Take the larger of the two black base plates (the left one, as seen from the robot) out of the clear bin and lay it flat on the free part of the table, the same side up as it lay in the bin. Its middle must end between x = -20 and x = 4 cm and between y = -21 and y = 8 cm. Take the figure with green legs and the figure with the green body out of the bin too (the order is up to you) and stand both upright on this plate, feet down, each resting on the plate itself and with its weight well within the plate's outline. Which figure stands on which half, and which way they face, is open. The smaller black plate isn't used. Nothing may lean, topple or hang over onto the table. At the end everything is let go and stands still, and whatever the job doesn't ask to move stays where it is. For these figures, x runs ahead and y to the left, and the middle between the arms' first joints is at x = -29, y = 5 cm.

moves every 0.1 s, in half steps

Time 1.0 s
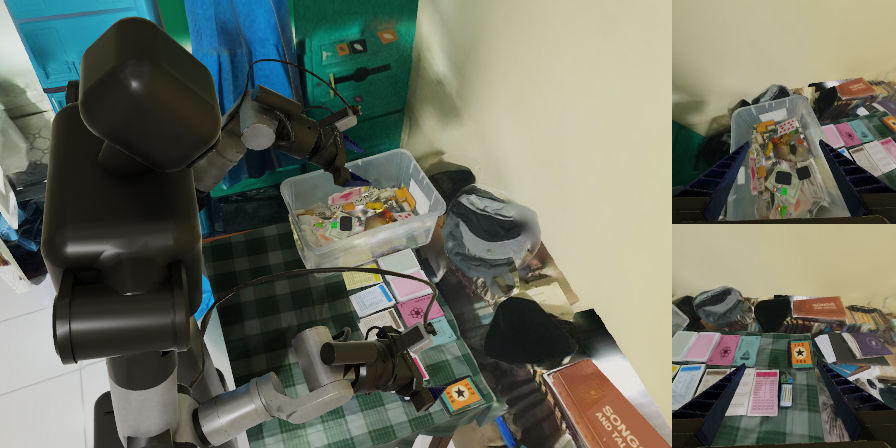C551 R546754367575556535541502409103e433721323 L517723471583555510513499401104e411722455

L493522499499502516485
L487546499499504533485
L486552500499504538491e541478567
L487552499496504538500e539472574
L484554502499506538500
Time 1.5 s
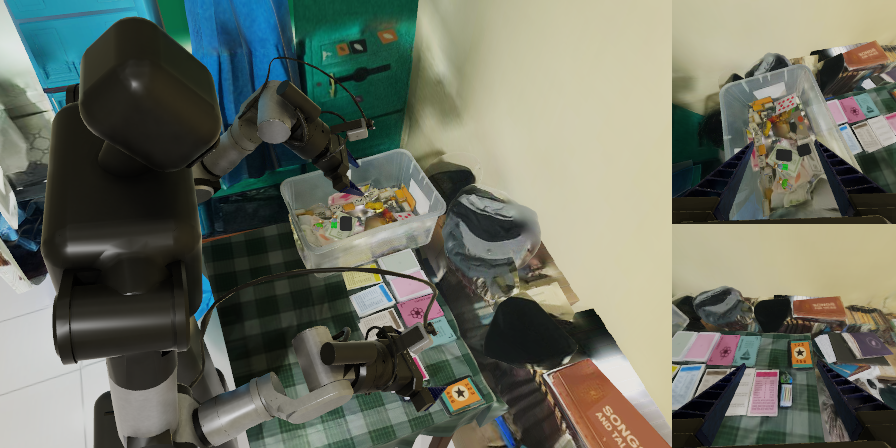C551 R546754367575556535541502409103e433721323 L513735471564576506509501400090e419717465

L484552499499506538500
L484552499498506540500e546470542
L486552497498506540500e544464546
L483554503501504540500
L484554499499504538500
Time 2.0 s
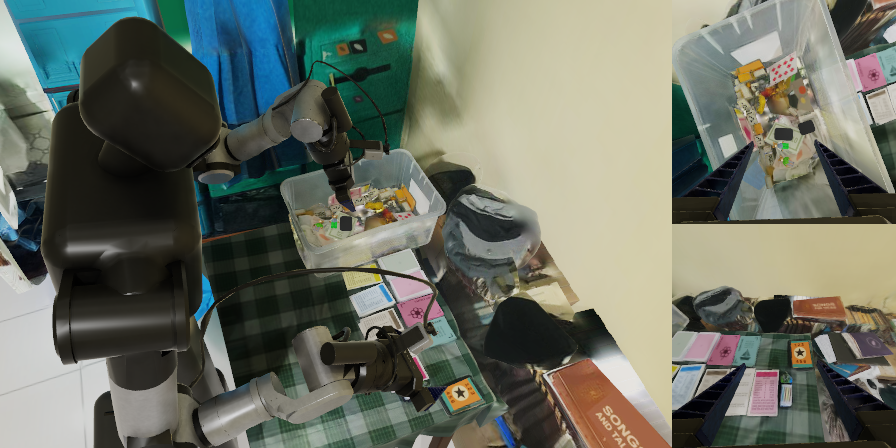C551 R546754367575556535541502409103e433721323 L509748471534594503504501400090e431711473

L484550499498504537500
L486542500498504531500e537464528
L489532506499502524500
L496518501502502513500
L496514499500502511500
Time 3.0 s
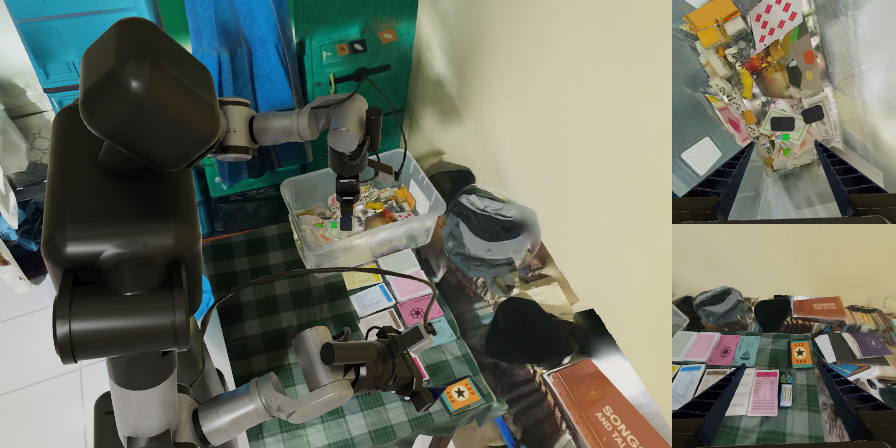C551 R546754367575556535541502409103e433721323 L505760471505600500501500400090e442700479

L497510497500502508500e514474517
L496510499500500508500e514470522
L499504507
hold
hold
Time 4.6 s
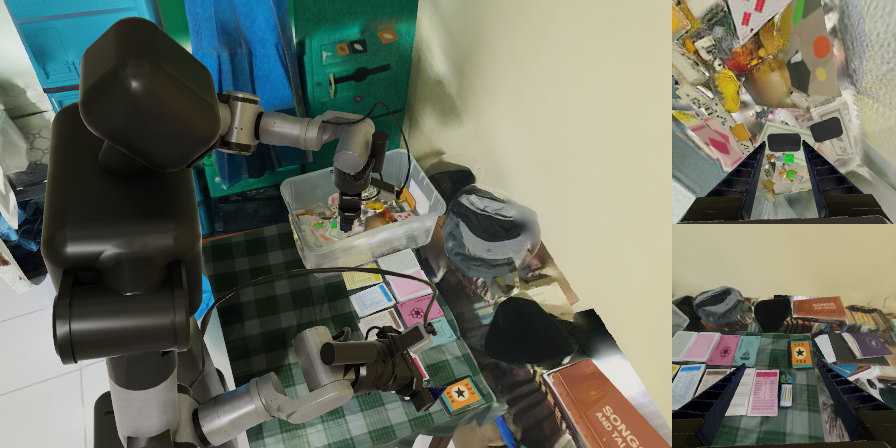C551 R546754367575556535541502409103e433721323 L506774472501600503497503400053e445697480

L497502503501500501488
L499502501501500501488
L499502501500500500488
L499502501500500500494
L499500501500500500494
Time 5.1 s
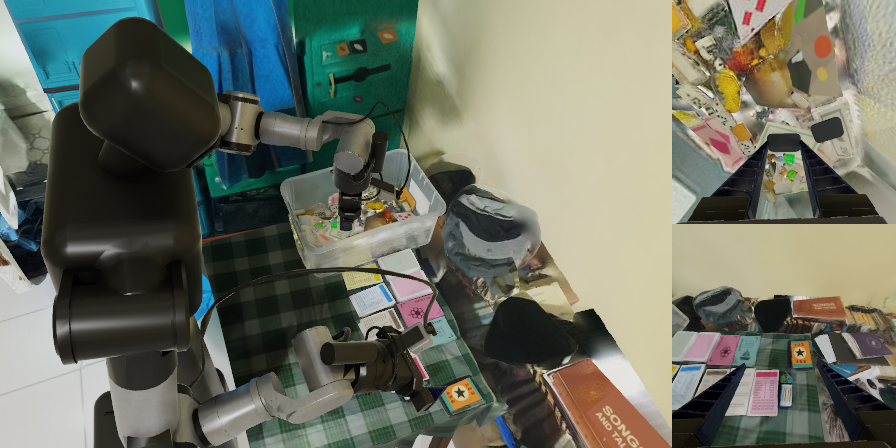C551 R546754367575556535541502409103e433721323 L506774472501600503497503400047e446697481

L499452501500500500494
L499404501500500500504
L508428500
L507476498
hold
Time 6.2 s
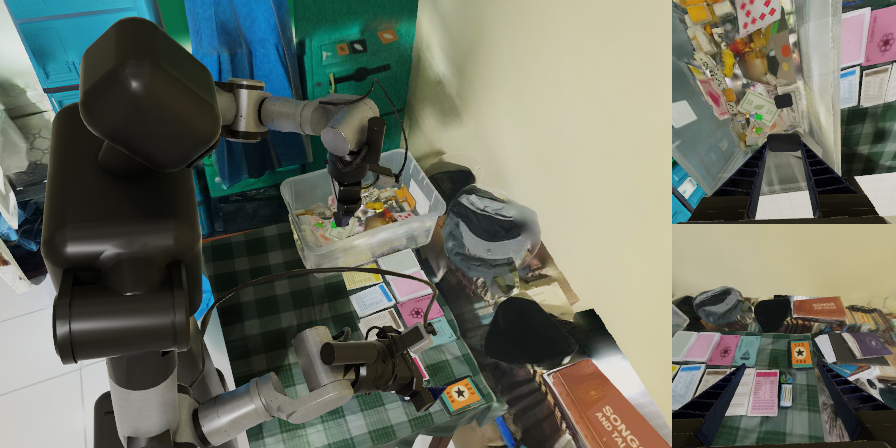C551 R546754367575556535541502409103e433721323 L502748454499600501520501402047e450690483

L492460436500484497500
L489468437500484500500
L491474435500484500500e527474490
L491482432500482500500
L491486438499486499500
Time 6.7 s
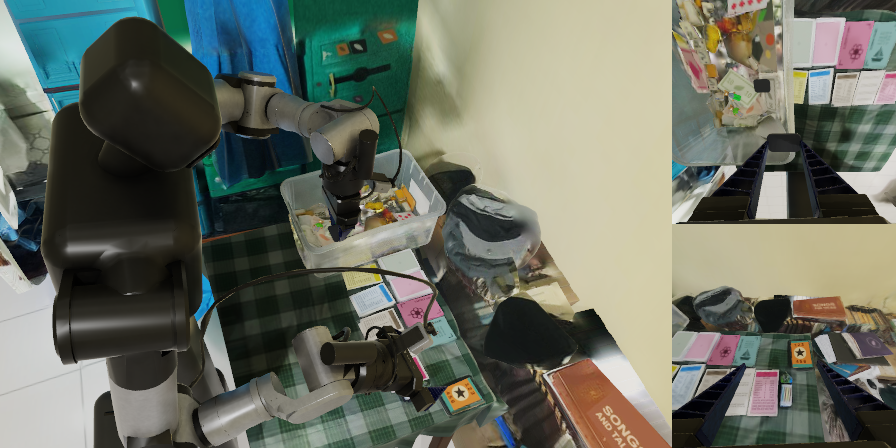C551 R546754367575556535541502409103e433721323 L499742437500600500537500407047e456685480

L488498438499486499500
L486508434501482499500e524492476
L488510438500484500500e524486478
L492518445500486500500
L491532441501482501500
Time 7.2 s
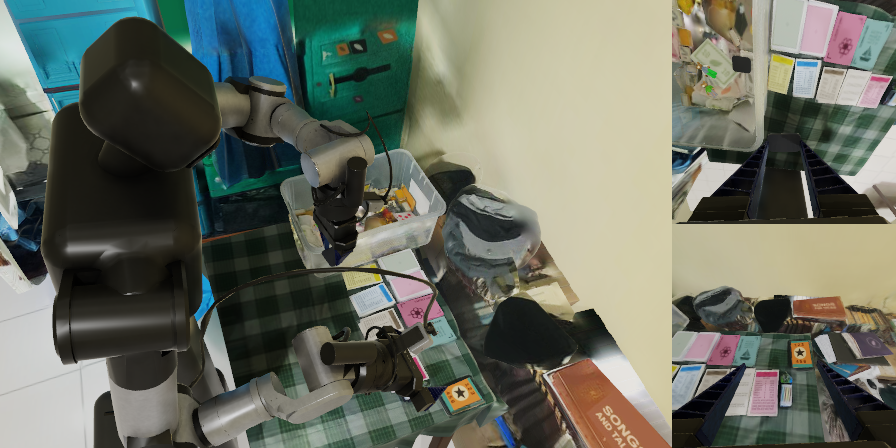C551 R546754367575556535541502409103e433721323 L497744422500600500552500415047e461684473

L489536442501484501500
L488540446501484501500e517496474
L489546448501482501500e517492477
L492548453503484500500
L492552453501482501500
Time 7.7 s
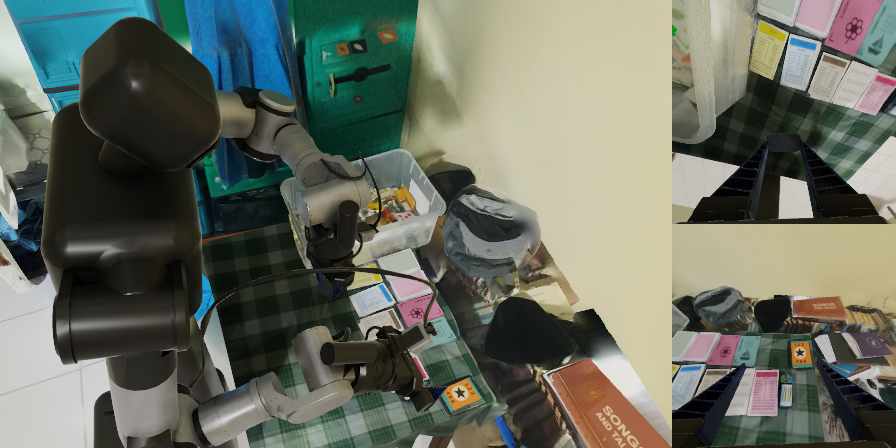C551 R546754367575556535541502409103e433721323 L494755408499600501565502424047e464687464

L489556453501482501500
L488558455501482501500e507508465
L489558456501482501500e507506465
L495554462503484500500
L492544468500488500500
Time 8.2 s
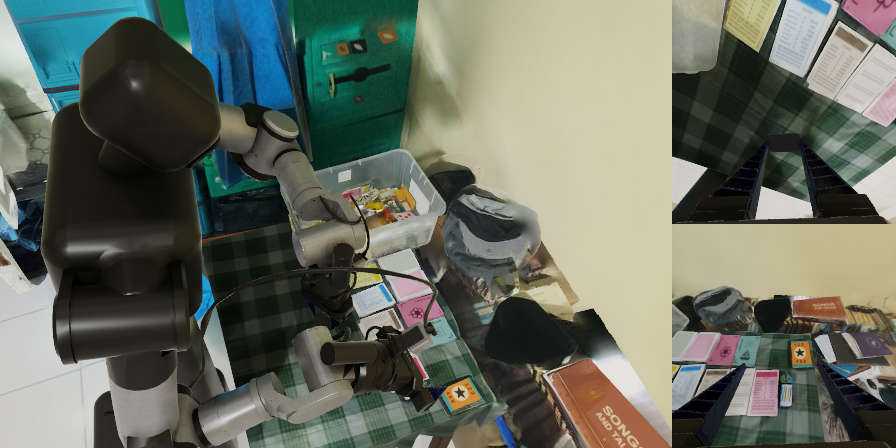C551 R546754367575556535541502409103e433721323 L492769397498600502576502435047e464691454

L493538473500490503500
L495534476501490501500
L495530479500492500500
L496526485500494500500e504498484
L498520487501494501500e505494486
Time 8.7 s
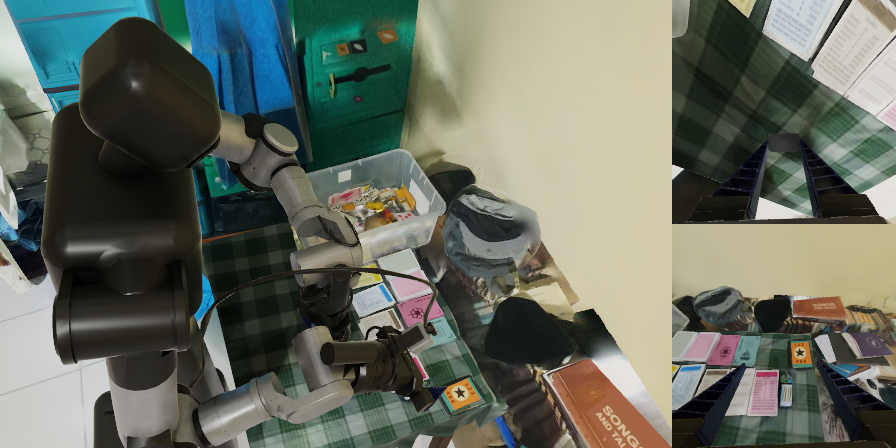C551 R546754367575556535541502409103e433721323 L491777392497600502581503441047e464694449

L501514490
L500508494
L500508497500498500500
L500512497
L500514497
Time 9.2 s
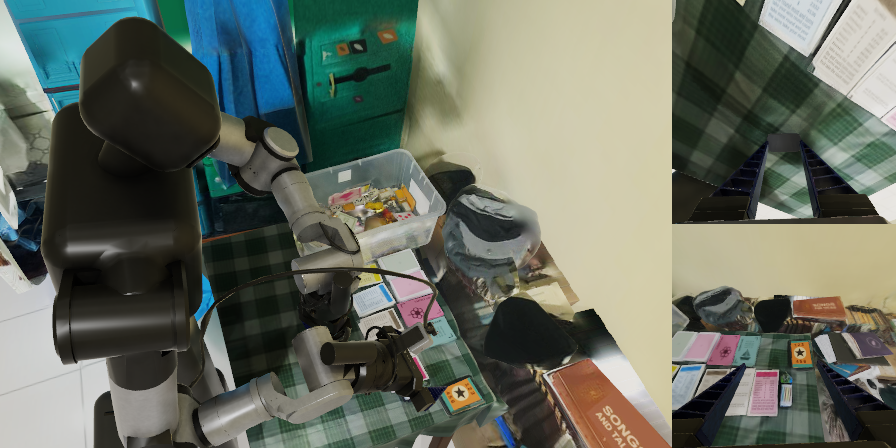C551 R546754367575556535541502409103e433721323 L491779390497600502582504443047e464694446

L499512499e504494499
L499512499e507492498
L503508500
L501504501501498499517
L500500497499500499517
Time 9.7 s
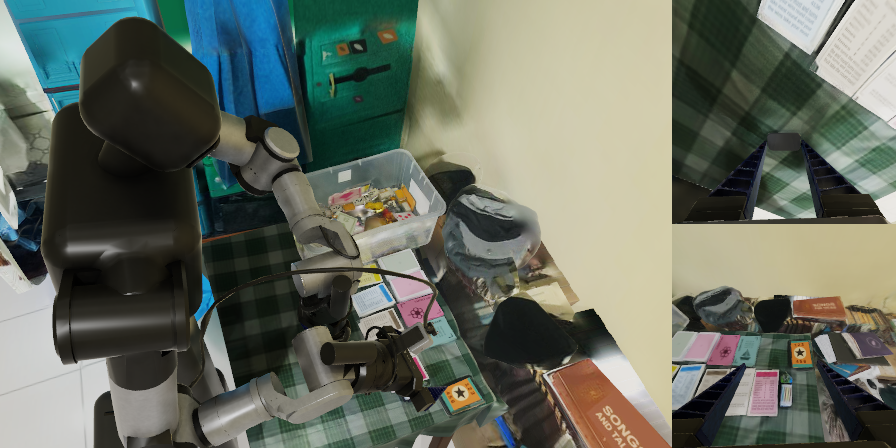C551 R546754367575556535541502409103e433721323 L491781390497600502582504443056e464693446

L500500497499500499512
hold
hold
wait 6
L502458516501496499500
L503418531503492497500
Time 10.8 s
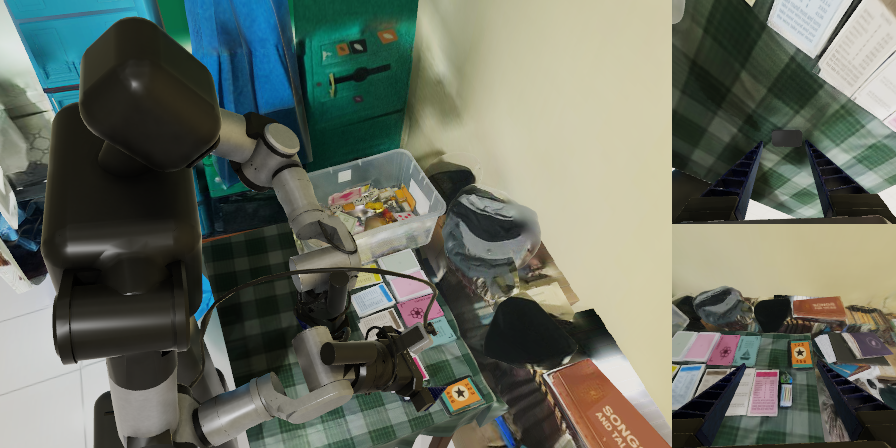C551 R546754367575556535541502409103e433721323 L490776392498600503584504446063e465691449

L512402548504490496500
L509406556504488496500
L509408562504484493500
L509408562504484493500
L509418568506486494500
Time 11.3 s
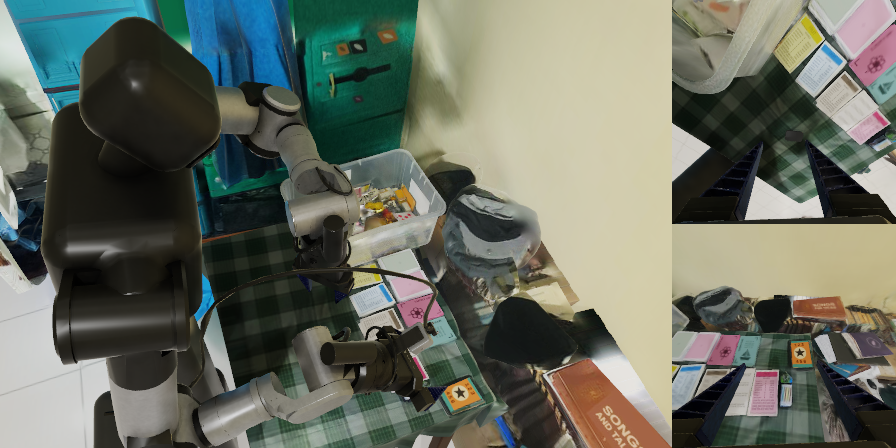C551 R546754367575556535541502409103e433721323 L492753408501600507591502458063e467681464

L512426573506484494500e499436561
L509444571504484496494e497436558
L512460568506488494494
L506472556506490497488
L507482559504490499488
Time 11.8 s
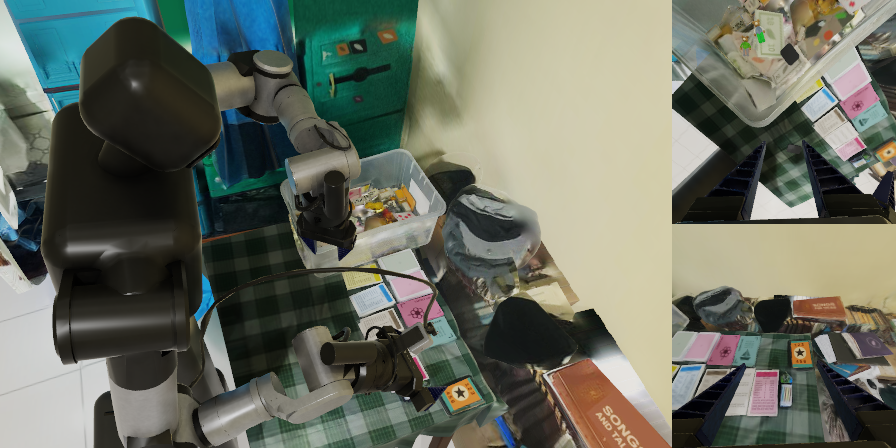C551 R546754367575556535541502409103e433721323 L494742425503599512595501469052e465670477

L509490568506488497488e482460544
L507496562504488499488e482458538
L508504561506490497488
L507514565504490499488
L505518569506488500490
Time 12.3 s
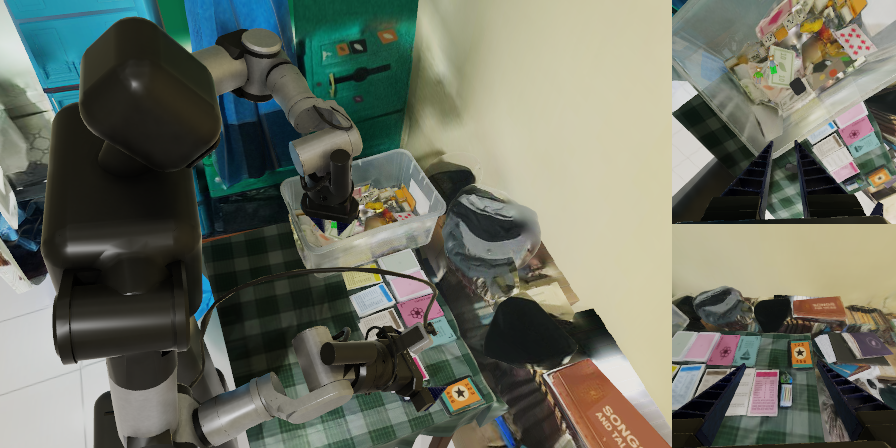C551 R546754367575556535541502409103e433721323 L496743442503599517598500479031e459665486

L507524568506488500494
L507530565506488500500
L505534566506488500500
L505536564504488499500
L505536564503488500500
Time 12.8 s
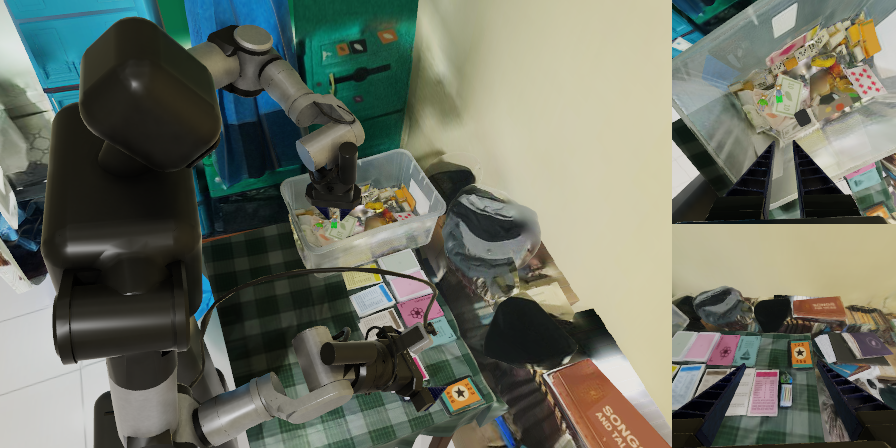C551 R546754367575556535541502409103e433721323 L498751458503598521599500489027e454666491

L504534557504490501500
L503524542504492501500
L502524527
L503526523503496500500
L500526520
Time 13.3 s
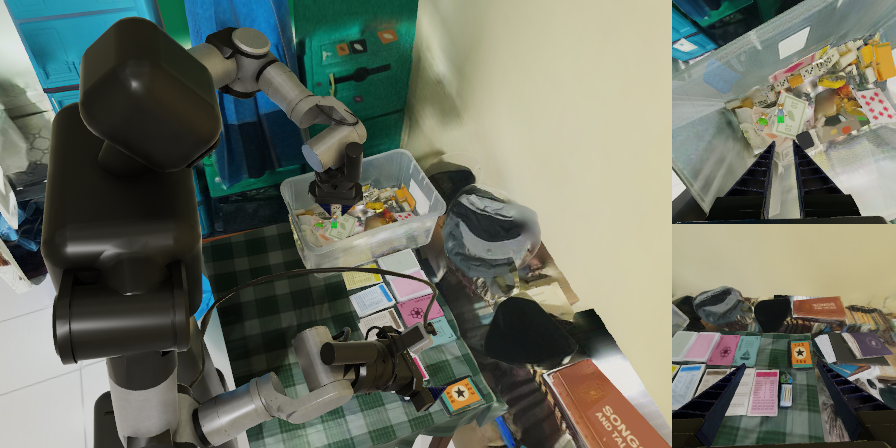C551 R546754367575556535541502409103e433721323 L499758466501597523600500495027e452669493

L500522514500496500500
L502516513
L500514511
L500512508
L500510508503498500500
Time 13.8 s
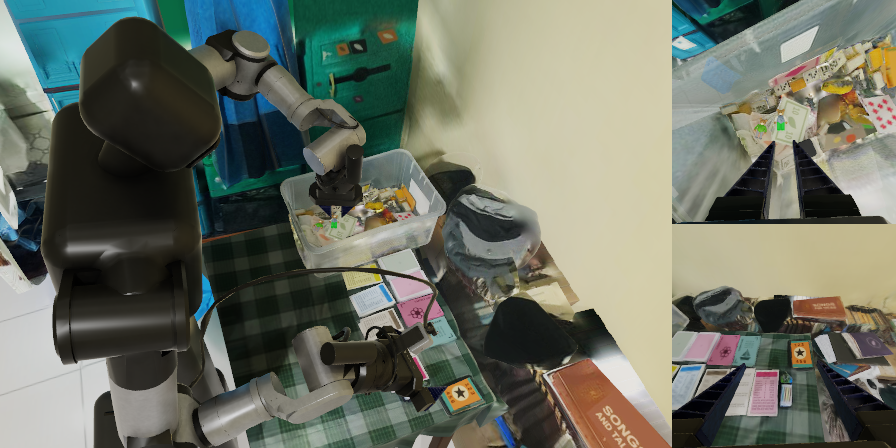C551 R546754367575556535541502409103e433721323 L499762468501597524600500496027e451670493

L502510507
L502510507
L500508506
L500504503
hold
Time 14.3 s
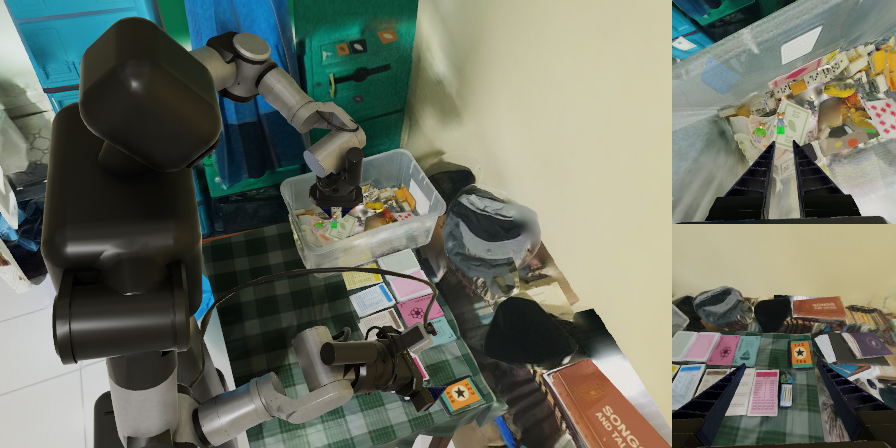C551 R546754367575556535541502409103e433721323 L499763469501597524600500497027e451672493

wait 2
L496522507500504500500
L490546513500506500500
L486548512
L492538506499504501500
L499522501
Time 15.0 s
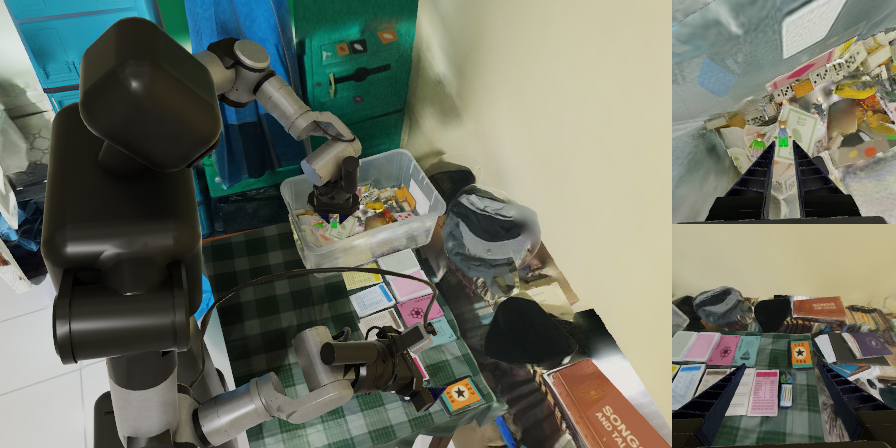C551 R546754367575556535541502409103e433721323 L498772471502597524600500493027e449675492

L497512503
L500504500500500500494
L500502500501500501494
L500500500500500500488
L501498501501500499488
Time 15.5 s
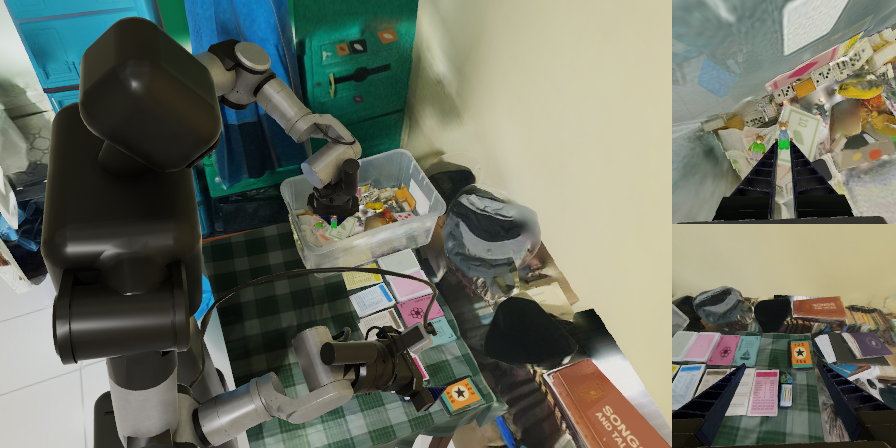C551 R546754367575556535541502409103e433721323 L498773471502597524600500493017e449676492

L500498503501500499490
L499498499500500500492
L499498499500498500495
L499500501500498500495
L499452501500500500504
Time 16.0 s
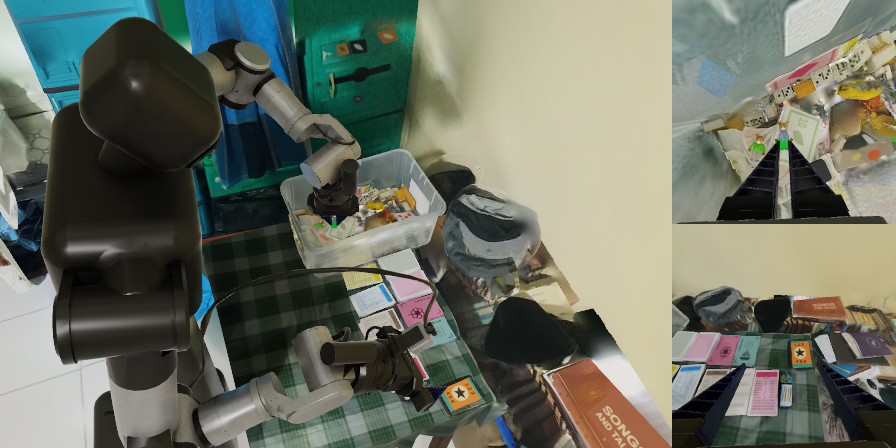C551 R546754367575556535541502409103e433721323 L498773471502597524600500493014e449676492

L500402500
L510424498
L507476496e497500503
Le496512499
hold
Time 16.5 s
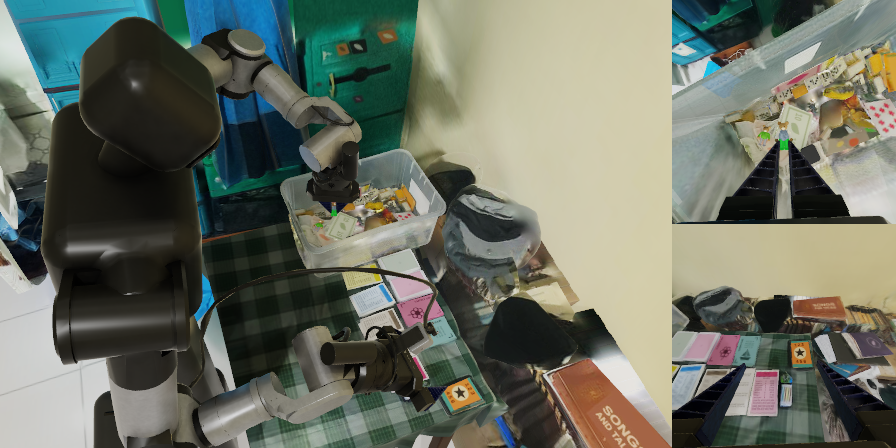C551 R546754367575556535541502409103e433721323 L498761472502597524600500493014e448670495

hold
hold
L491464469500514500500
L481434437500528500500
L482422421499532499500
L479424424500532500500
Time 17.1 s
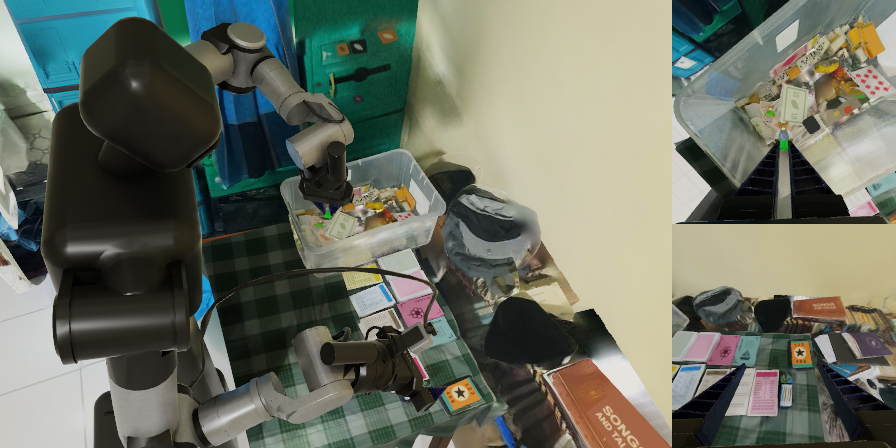C551 R546754367575556535541502409103e433721323 L494750460506597524597500475014e450667494

L482440430500530500500
L484456434499528499500
L484470445499522499500
L484476442500522500500
L482482435500524500500e533480468
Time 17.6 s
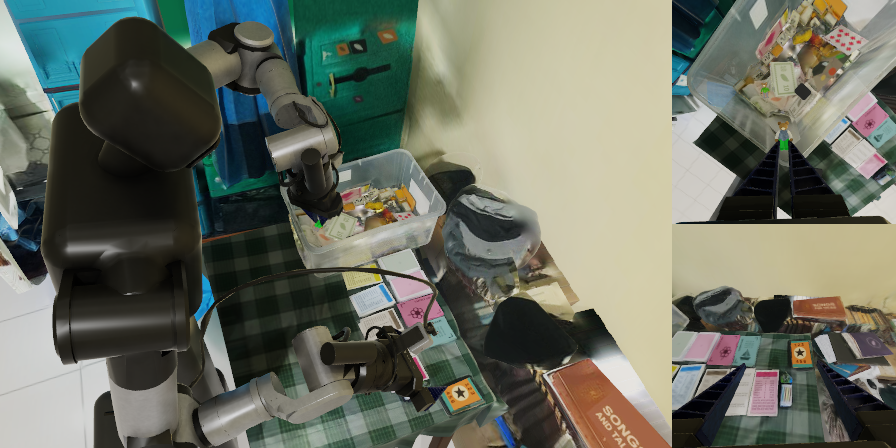C551 R546754367575556535541502409103e433721323 L489740444511597521589500454014e456664489

L482486441500520500500e532476470
L482496444501520499500
L481506437500524500500
L481510442500522500500
L482520447500520500500e528496460
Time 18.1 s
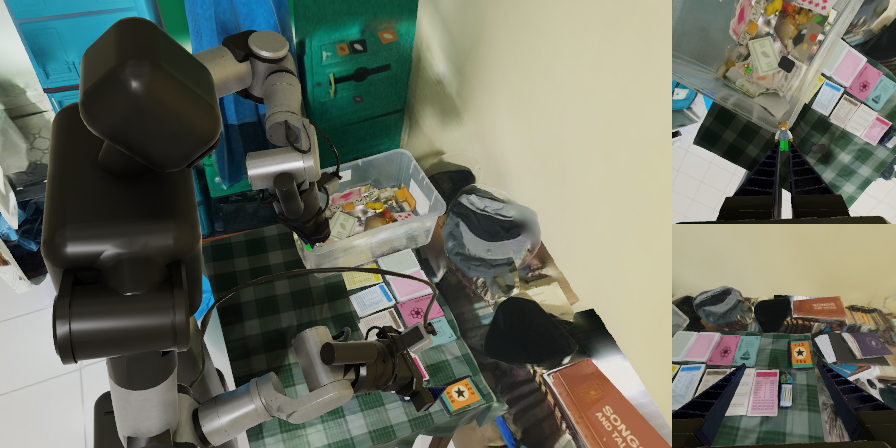C551 R546754367575556535541502409103e433721323 L485741428515597518578500438014e464663480

L481532445500522500500e529498456
L482534449501522499500
L482538452503522500500
L484546451501522501500
L485548455499520501500
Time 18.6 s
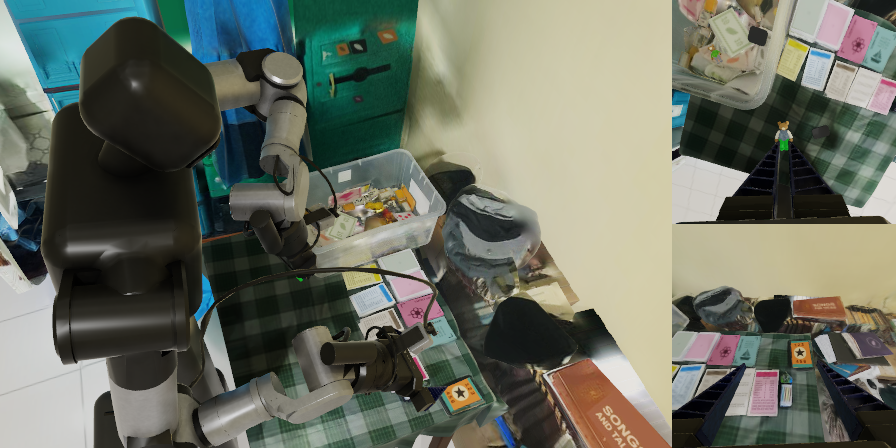C551 R546754367575556535541502409103e433721323 L480751414519597515564500423015e470668468

L485552461500520500500
L487556462501520501500e508528460
L485556463501520501500
L490558470500518500500
L488564472501518501500
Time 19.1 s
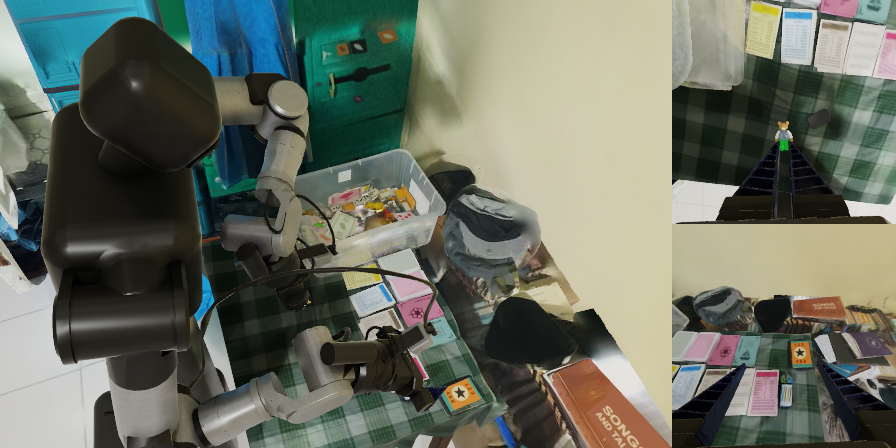C551 R546754367575556535541502409103e433721323 L478763405522597511550499413015e471675460

L491550480501514501500
L493542485501512501500
L494540486500510500500
L493538485500510500500e488534486
L494530489501508501500e487530490
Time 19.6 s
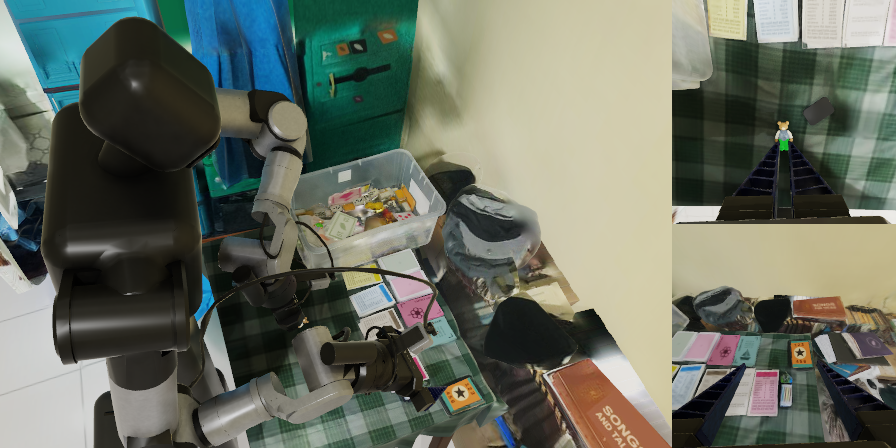C551 R546754367575556535541502409103e433721323 L476774400523597509539499408015e470682455

L496522493501504501500
L501518496
L500518500
L500516500
L500514500
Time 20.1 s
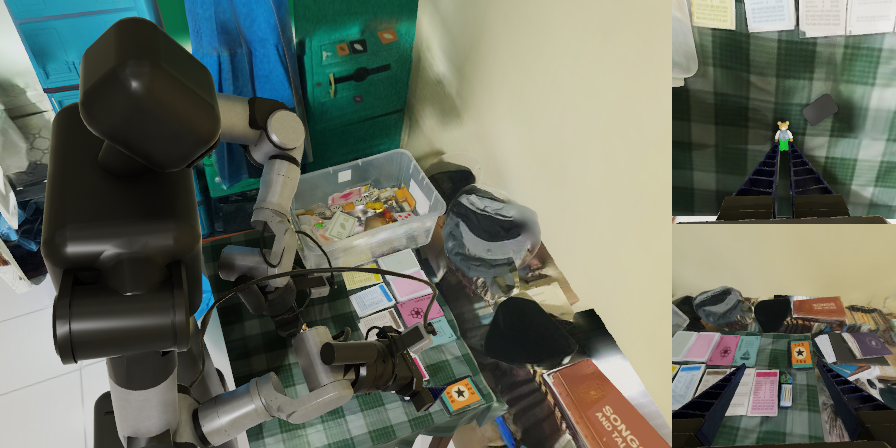C551 R546754367575556535541502409103e433721323 L475779398522597509537500407015e468685453

L500510500
L499504501500502500515e492512506
L499502501500502500515e493510507
L500500503500500500511
hold
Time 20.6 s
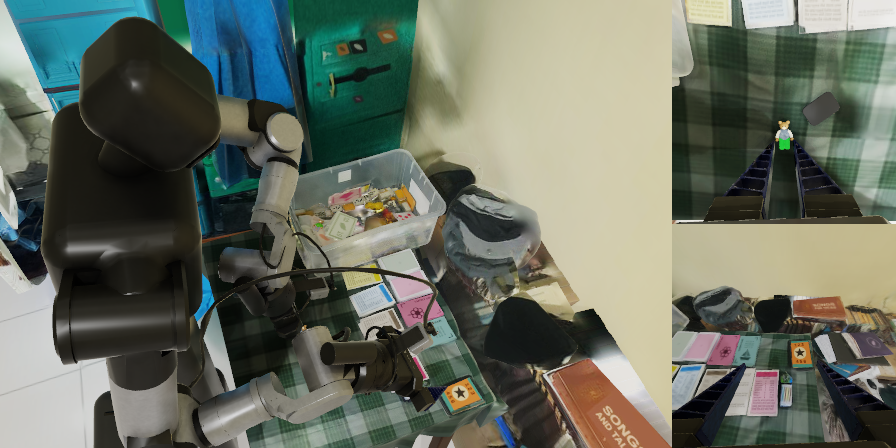C551 R546754367575556535541502409103e433721323 L475780398523597509536500407029e467687454

hold
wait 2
L500498500495500514500
L500498500489500528500
L510496501486496531500
L508498500486496534500
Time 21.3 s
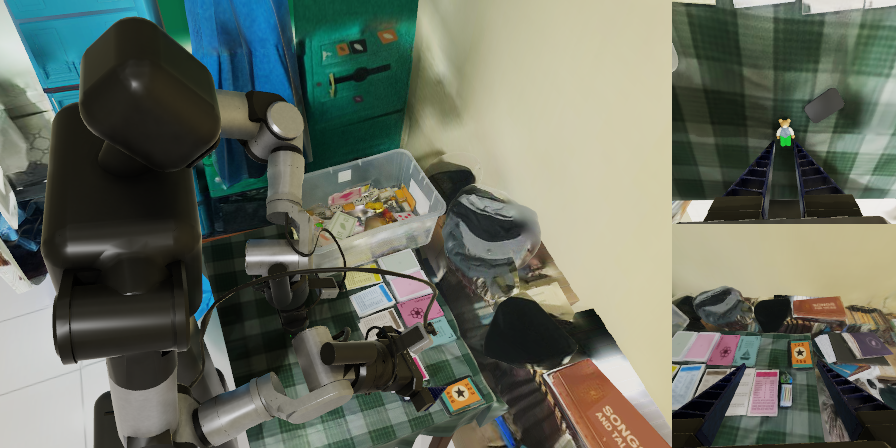C551 R546754367575556535541502409103e433721323 L474780398502600501534500406029e467685458

L508498500486496534500
L509498503488494533500
L507498501488496533500e490518499
L506500500488496533500e491522489
L501500499486496534500
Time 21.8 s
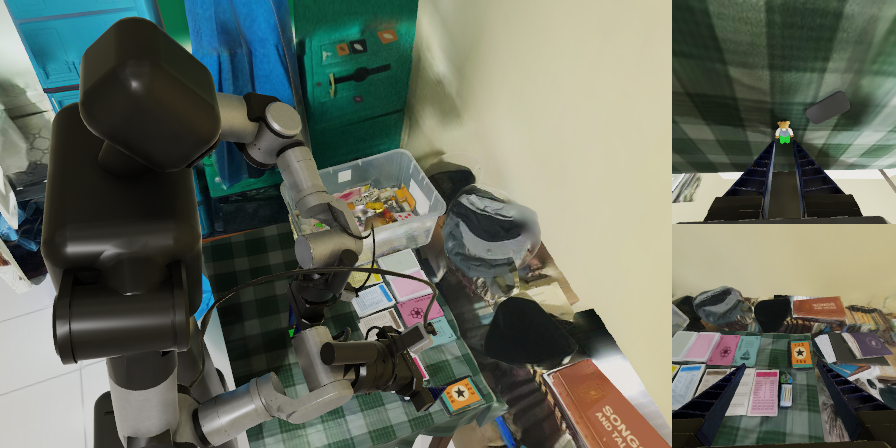C551 R546754367575556535541502409103e433721323 L474779398471595489534500406029e466687458

L504500501486496534500
L506500503495496520500
L506502503500494506500
hold
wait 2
L501506499
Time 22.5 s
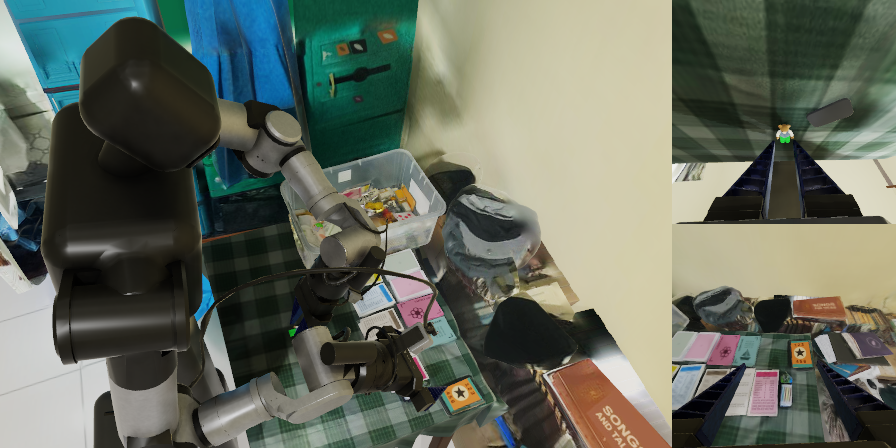C551 R546754367575556535541502409103e433721323 L475779399461591485536500407029e466689453

L503510497
L501510496
L501508499
L500506500500502500494
L499502501500502500494
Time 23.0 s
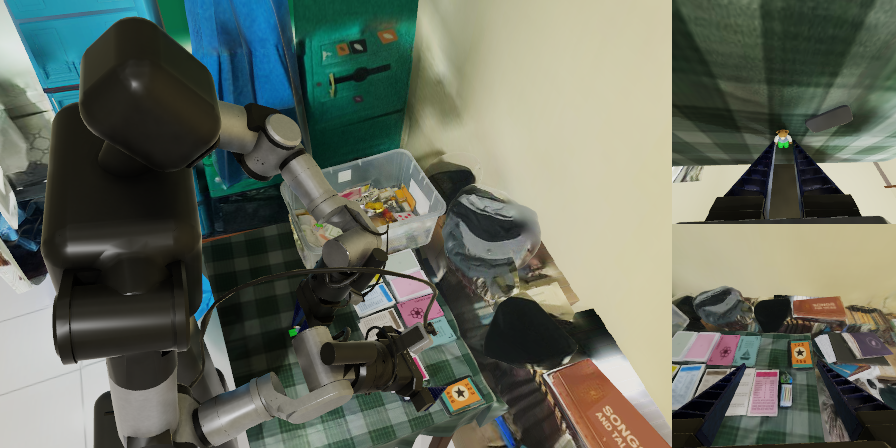C551 R546754367575556535541502409103e433721323 L476780398461591484537500407026e466690452

L497502500500502500488
L499502501500502500488
L499502501500502500489
L497502500501500501492
L497502500501500501492
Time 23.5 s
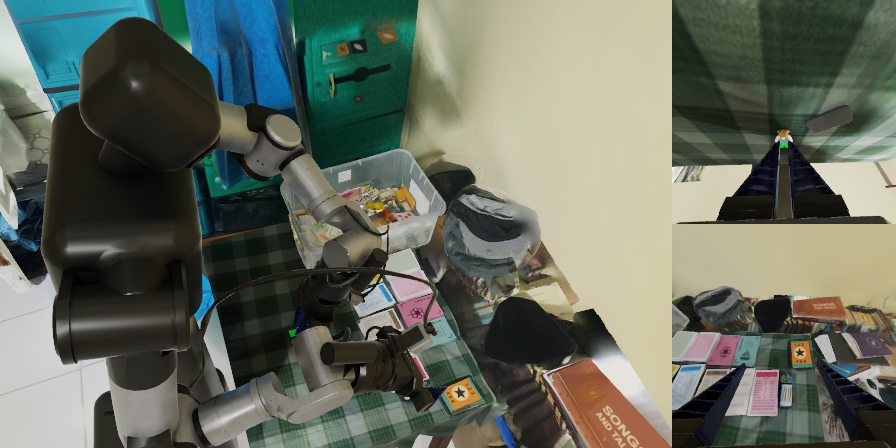C551 R546754367575556535541502409103e433721323 L476781398460591484536500407014e466689452

L499500501501500499495
L499500501501500499495
L499488501504510487504
L501474501508518474500
L503470497505522469500
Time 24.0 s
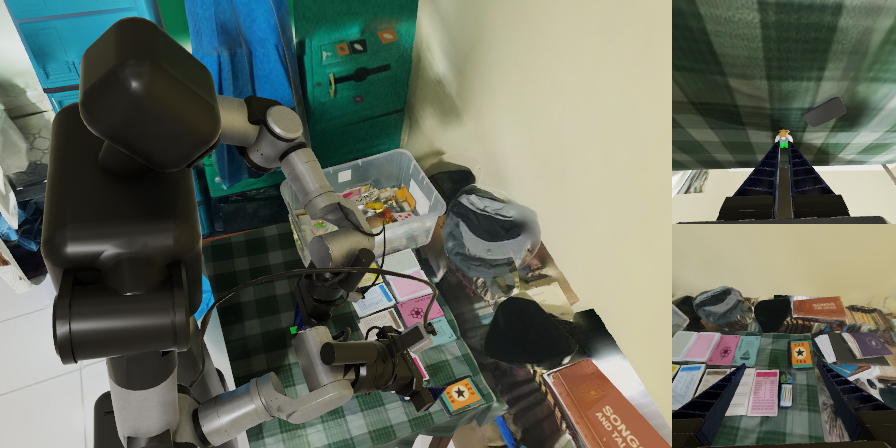C551 R546754367575556535541502409103e433721323 L477778399471595491530500405014e467686456

L504478499501522467500
L506486500501522467500
L507488498501522467500
L507492498498522467500
L508496500497520469500
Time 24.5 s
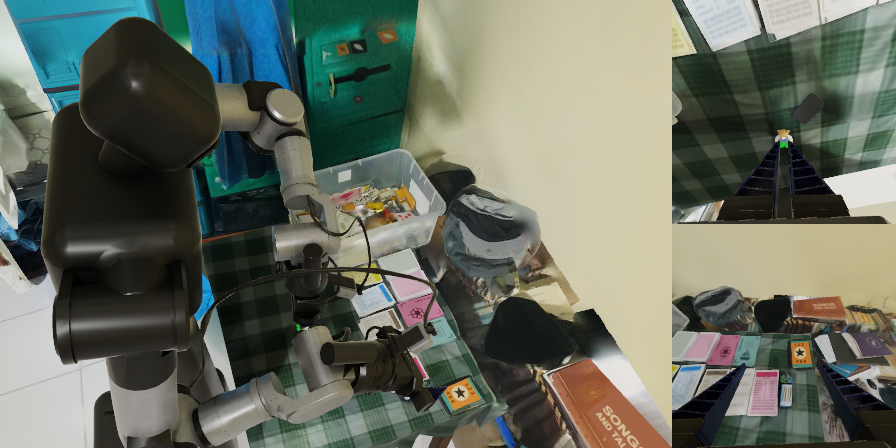C551 R546754367575556535541502409103e433721323 L480775399500600493512493401014e467681463

L508498500497520469500
L508498500495520468500
L507498501495520468500e483512526
L506498500497520469500e481518523
L504500501498518470500
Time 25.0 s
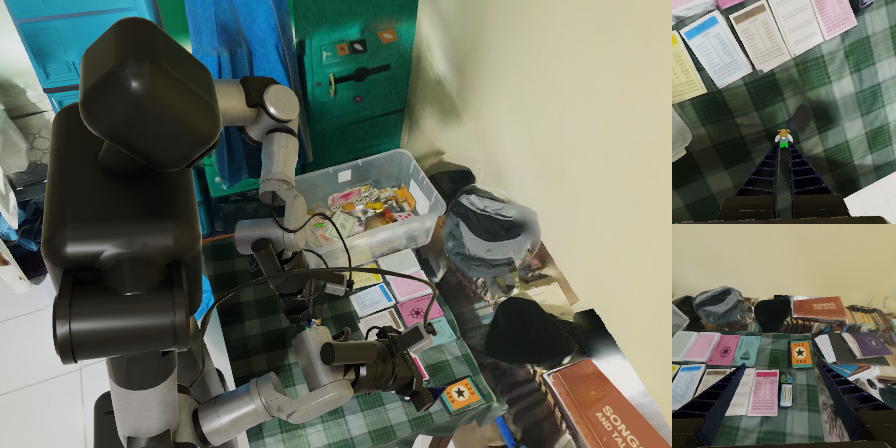C551 R546754367575556535541502409103e433721323 L485774399530595487492489401014e464683469

L506500503497518469500
L506500503497520469500
L504500501498520470500
L506500500498518470500
L506502503497518469500e457538530
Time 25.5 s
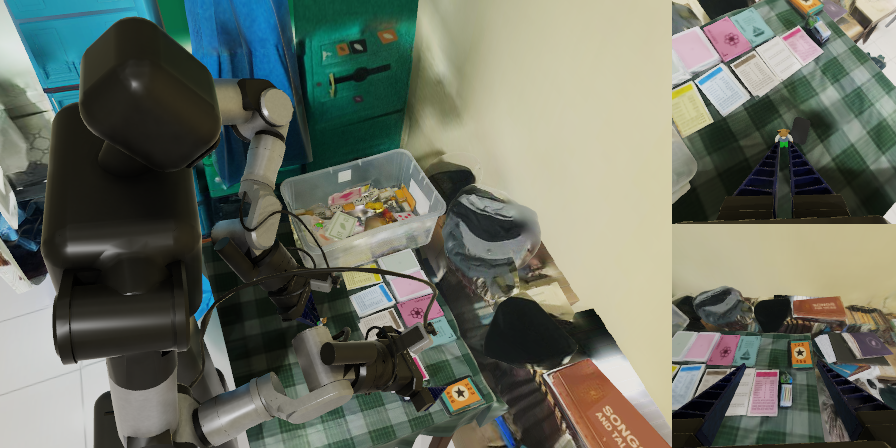C551 R546754367575556535541502409103e433721323 L490772399554581478472492404014e459687474

L504502504497518469500e447542535
L503504503497516472500
L503504500494518472500
L504508504493518470500e435532535
L502512507494518472500e423536536
